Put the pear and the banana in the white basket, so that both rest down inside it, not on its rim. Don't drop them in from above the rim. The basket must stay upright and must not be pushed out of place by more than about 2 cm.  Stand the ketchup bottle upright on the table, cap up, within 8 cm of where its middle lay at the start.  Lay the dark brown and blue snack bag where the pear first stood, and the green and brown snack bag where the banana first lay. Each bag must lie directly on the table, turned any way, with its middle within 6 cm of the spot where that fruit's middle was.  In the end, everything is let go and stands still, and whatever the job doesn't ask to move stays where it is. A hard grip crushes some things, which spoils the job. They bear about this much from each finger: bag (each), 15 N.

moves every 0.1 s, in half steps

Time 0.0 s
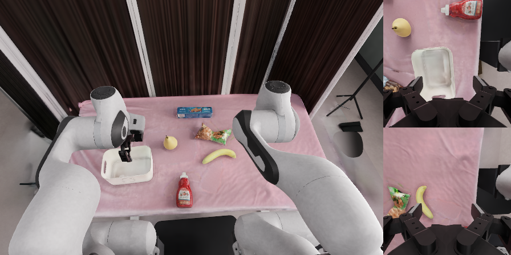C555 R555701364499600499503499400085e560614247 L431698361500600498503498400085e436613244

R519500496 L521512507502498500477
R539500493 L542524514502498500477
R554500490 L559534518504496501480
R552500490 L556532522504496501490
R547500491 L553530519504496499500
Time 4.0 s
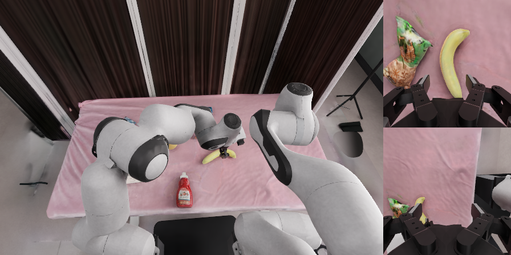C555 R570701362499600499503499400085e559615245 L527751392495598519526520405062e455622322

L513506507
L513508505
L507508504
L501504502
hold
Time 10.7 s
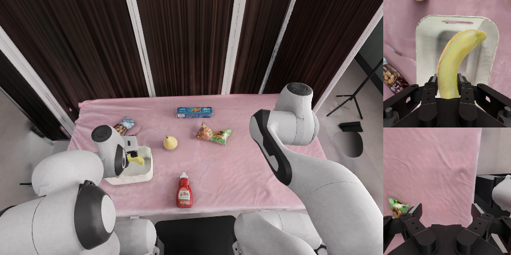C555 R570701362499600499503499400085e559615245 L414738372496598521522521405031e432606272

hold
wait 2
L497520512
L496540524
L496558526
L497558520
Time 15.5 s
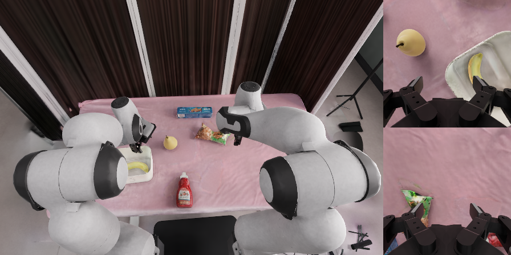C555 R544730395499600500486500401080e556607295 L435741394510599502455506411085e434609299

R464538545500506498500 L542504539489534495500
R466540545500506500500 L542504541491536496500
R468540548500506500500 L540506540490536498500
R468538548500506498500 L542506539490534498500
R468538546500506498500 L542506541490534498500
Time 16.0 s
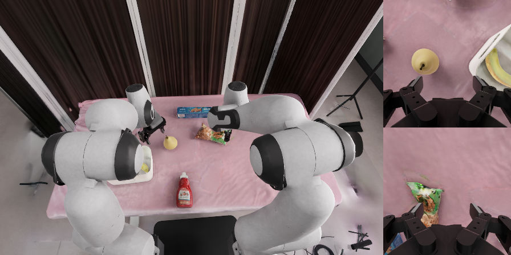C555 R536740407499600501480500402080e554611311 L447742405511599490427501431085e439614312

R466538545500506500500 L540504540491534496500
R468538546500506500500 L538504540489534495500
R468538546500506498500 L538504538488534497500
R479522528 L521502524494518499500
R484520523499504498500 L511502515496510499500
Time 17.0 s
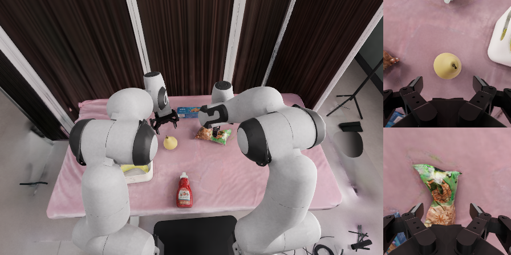C555 R525752421499600501474501404080e551620329 L460744416510597478409500459085e445622326

R488512516499502498500 L494498499
R491516512 L494498499
R495512511
R495510511
R493510511500502500500
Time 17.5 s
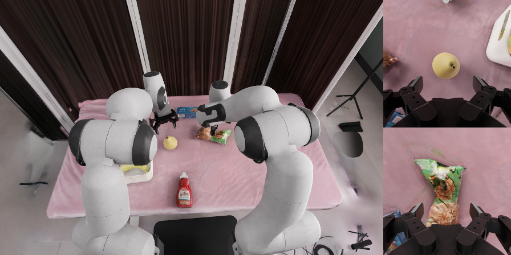C555 R523755424500600501473501404080e550622332 L459744415509597478409499459085e445622326

R494508509
R497506503
hold
hold
hold
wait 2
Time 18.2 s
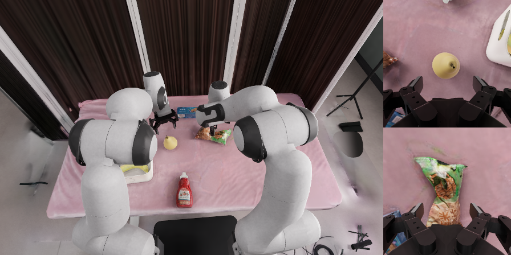C555 R522756424500600501472501404080e549623333 L459744415509597478409499459085e445622326

hold
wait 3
R500522498500502498500
R501544494
R501560496
R502560500
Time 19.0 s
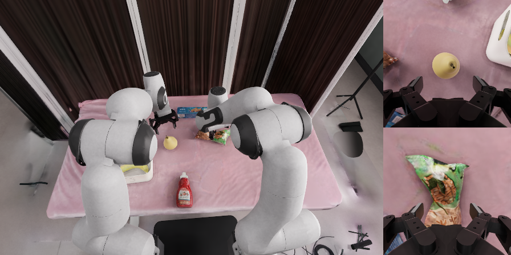C555 R522765423500600501471501404080e548627337 L459744415509597478409499459085e445622326

R501544502
R500534502
R500526502
R501522502
R502512500
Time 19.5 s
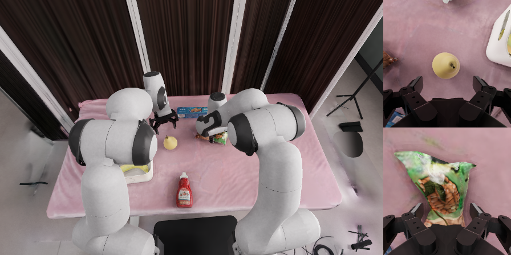C555 R522773424500600501471501404080e547631342 L459744415509597478409499459085e445622326

hold
R500496500500502500469
R500498500500502500469
R500500498500500500473
R500500498500500500482
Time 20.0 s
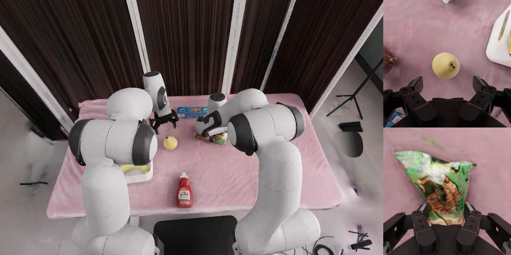C555 R522774424500600501471501404054e547631342 L459744415509597478409499459085e445622326

R500500498500500500490
hold
R500488500
R500476500
R500456500
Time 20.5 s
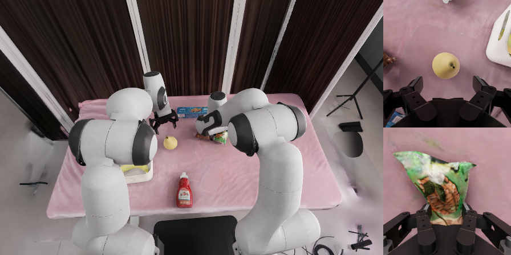C555 R523770424501600501471501404049e547630341 L459744415509597478409499459085e445622326

R499444498
R499466498
R499492498
R500510500
R500504502
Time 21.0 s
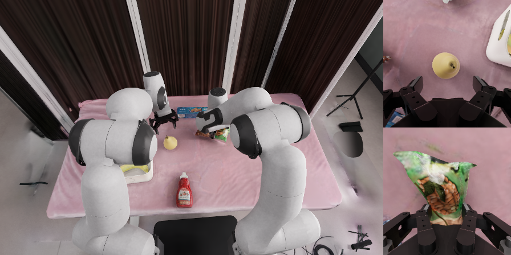C555 R523765424501600501471501404049e548627338 L459744415509597478409499459085e445622326

R499496504
hold
hold
hold
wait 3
R502502474
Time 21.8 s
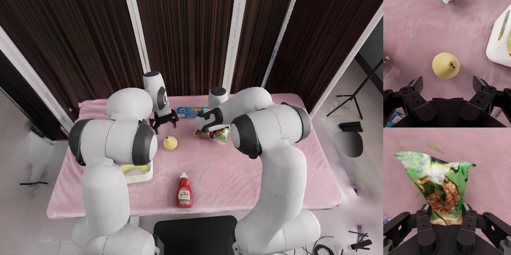C555 R523765423500600501471501404049e548626337 L459744415509597478409499459085e445622326

R506504450
R509502430
R510500432
R509500436
R507502436
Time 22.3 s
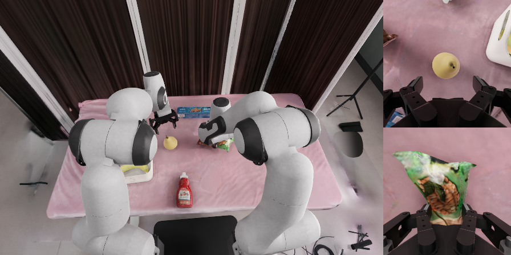C555 R525766407500600500471500404049e549621330 L459744415509597478409499459085e445622326

R508502434
R508500434
R508500440
R506500450
R504500460
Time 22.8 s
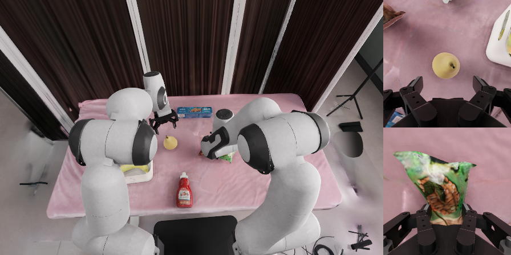C555 R527766392500600500471500404049e550616323 L459744415509597478409499459085e445622326

R501500480
R500508490
R500516492
R501520488
R502516490
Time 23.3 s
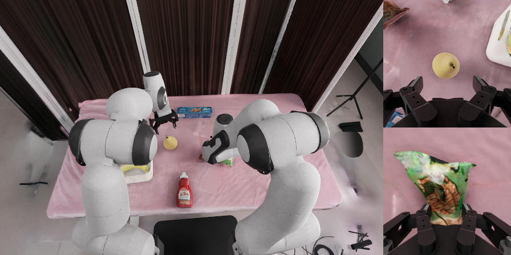C555 R527769388500600500471500404049e549616323 L459744415509597478409499459085e445622326

R503508497
R502508500
R500514500
R500516500
R500514502
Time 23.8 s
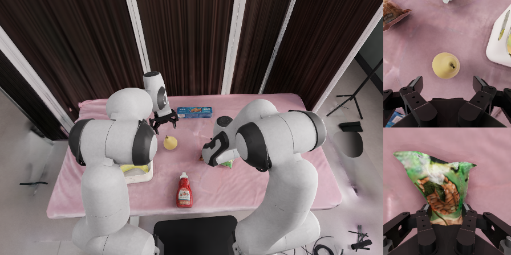C555 R527772388500600500471500404049e549617325 L459744415509597478409499459085e445622326

R500506502500500498523
R500502502500500498523
R500500500500500498520
R502502500500500500511
hold
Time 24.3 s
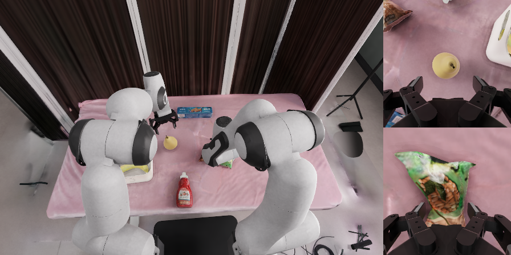C555 R527773388500600501471501404072e549618325 L459744415509597478409499459085e445622326

hold
hold
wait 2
R500470500 L504502499500510500500
R500440500 L506506499500520500500
R501442496 L506506499500514500500
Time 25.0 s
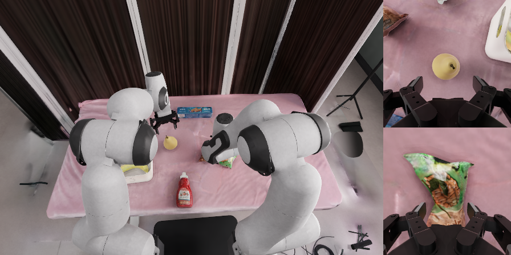C555 R527765389500600501471501404072e550615320 L460744415507597477406499466085e445622326

R502446492 L504506501500514500500
R501450494 L502506500500520500500
R502428499 L506506499500522500500
R503442497 L506506501500516500500
R501452494 L504508501500522500500
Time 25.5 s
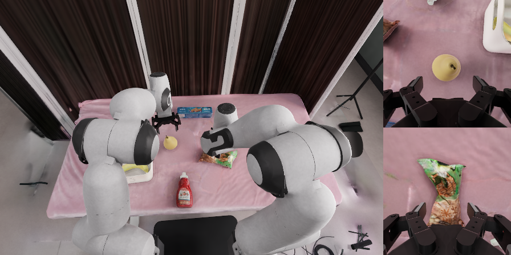C555 R527751389500600501471501404072e552609306 L461745415503597476401499484085e446623327

R501448494 L504510499500532500500
R501454496 L506508499500520500500
R501476496 L506508501500520498500
R501510496 L502510500500532498500
R500510500 L506514499500536500500
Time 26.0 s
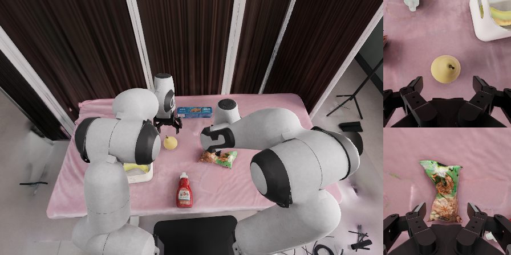C555 R527745388500600500471501404072e553608301 L462748414497597475401500511085e447624328

L508514500500536500500
R500496498 L506524499500526500500
L507536496500514500500
L504556491502506500500
L501562486
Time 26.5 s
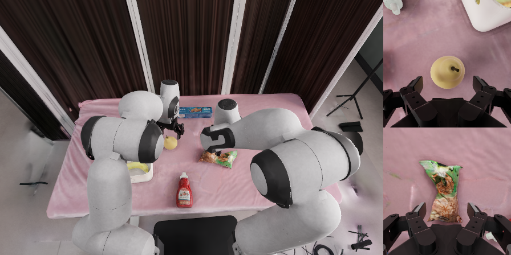C555 R527745388500600501471501404072e553608301 L463757413493597476404499527085e448627331

L497556487
L498548491
L499536494
L499530494
L500514498500500498460
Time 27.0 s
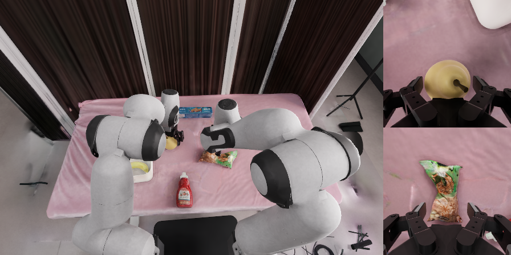C555 R527745388500600501471501404072e553608301 L462767410492597476404499527083e449630334

L502504500500500498460
L502500500500500498460
L502500499500500498460
L502502499500500498460
L502502499500500498460
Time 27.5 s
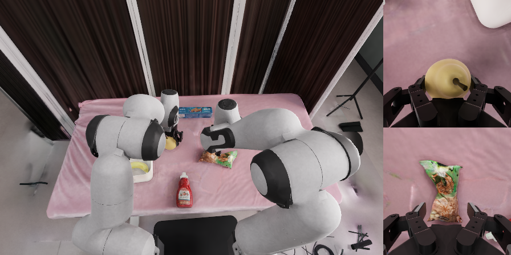C555 R527745388500600501471501404072e553608301 L462767410493597477404500527067e449630334

L502476499500500500460
L502450499
L492428490500498500490
L480428481500496500490
L475444477500496502490
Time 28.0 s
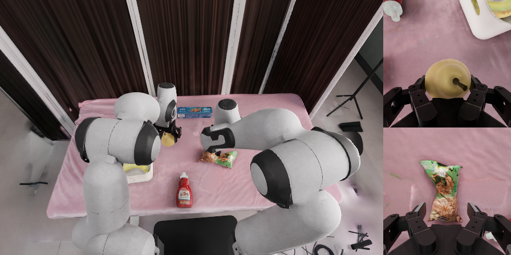C555 R527745388500600501471501404072e553608301 L461754408494597477403500526067e446623326

L473448475500494502490
L474444473500492502490
L469440468500492500490
L465442467500492500490
L464450462500492500490
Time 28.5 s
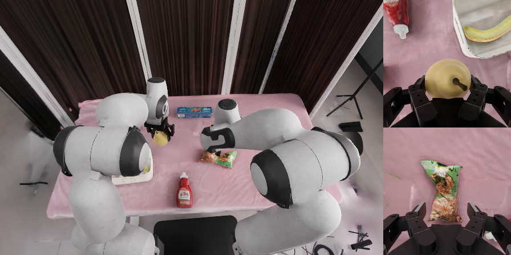C555 R527745388500600501471501404072e553608301 L453739400496597476402500519067e441615315

L475470475
L474474473500496502490
L469474468500494502490
L457472457500490500490
L454474454502488500490
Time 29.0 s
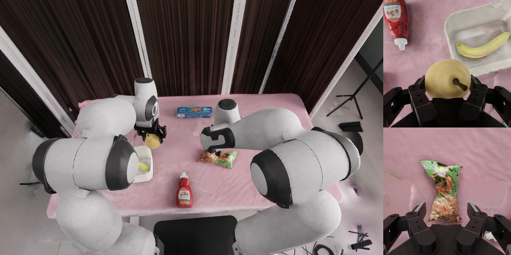C555 R527745388500600501471501404072e553608301 L444732391498597476401500512067e437610304

L456490454500488502490
L457496457500488502490
L455502458502488500490
L453504456502490500490
L456506452502490500490
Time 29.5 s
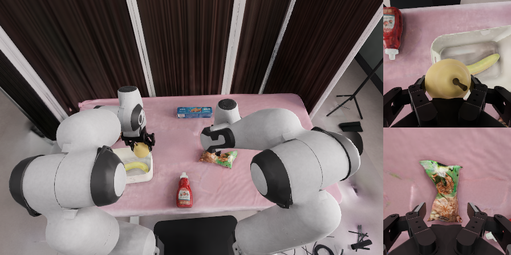C555 R527745388500600501471501404072e553608301 L433732379500597475400500501067e433607293

L459504457500490500490
L475502477502494500490
L478502480501494502490
L477502478500494502490
L470502472500494500490
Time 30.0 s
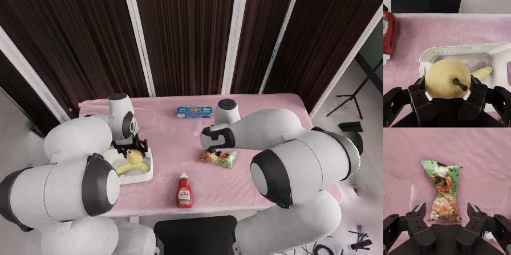C555 R527745388500600501471501404072e553608301 L425734372501597475400500494067e431606287

L479498485
L488500489502498500490
L490502489500496502490
L484500488
L486498488
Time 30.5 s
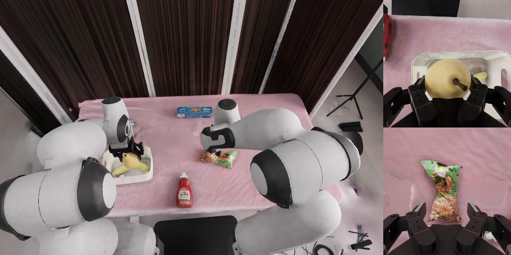C555 R527745388500600501471501404072e553608301 L422734368502597475400500491067e429606284

L488498489500498500490
L488500489
L486500490502496500490
L493500496
L497498497
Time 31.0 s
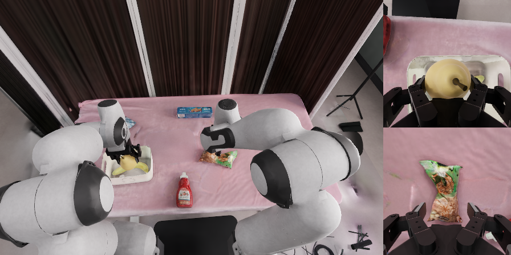C555 R527745388500600501471501404072e553608301 L420734366503597476401500488067e429606283

hold
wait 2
L498522501
L498544501
L497564503
L501564504
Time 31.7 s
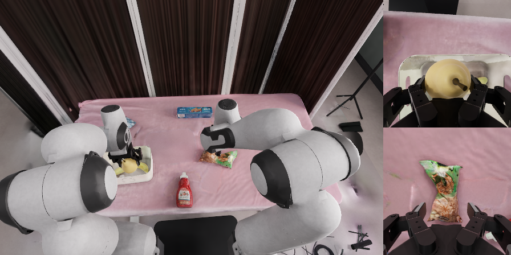C555 R527745388500600501471501404072e553608301 L419744366502597476401499489067e430607289

L501558504
L500560502
L500558502
L500550502
L501536502
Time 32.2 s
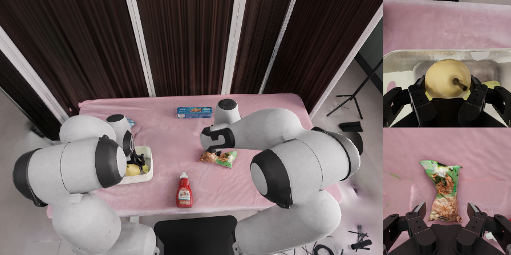C555 R527745388500600501471501404072e553608301 L419758366502597476401499489067e431609302

L500526502
L500524502
L501522502
L501518502
L501512502
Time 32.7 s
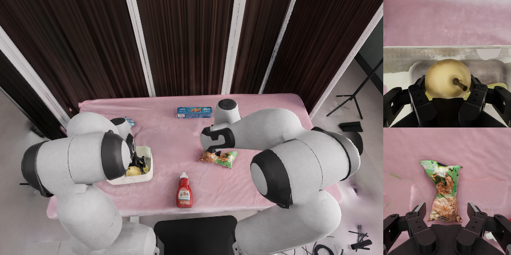C555 R527745388500600501471501404072e553608301 L419763366502597476401499489067e432611307

L500512502
L500514502
L500516502
L499512504
L499506504500500500514
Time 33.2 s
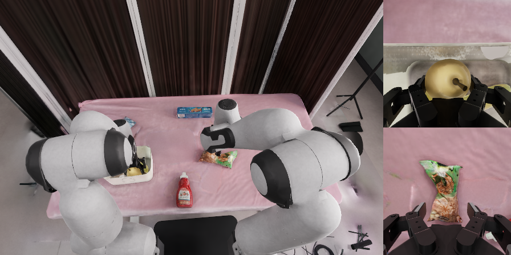C555 R527745388500600501471501404072e553608301 L419766366502597476401499489067e432612310

L500502502500500500513
L500502500500500500513
L500502500498500500507
hold
hold
